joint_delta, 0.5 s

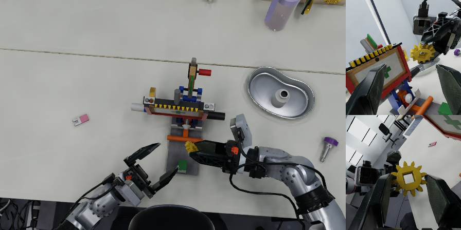R joints -26 -60 19 -15 99 47 32, 229 -38 146, 15 98 -9, 61 -16 -78, 40. L joints 4 41 -30 -19 -4 -37 -4, 209 24 142, 55 -77 32, -65 -64 -41, 61. Camera 68 2 925, 29 1 -96, 5 -100 0

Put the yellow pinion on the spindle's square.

R458540507483531514423460 L500500500499500500499501
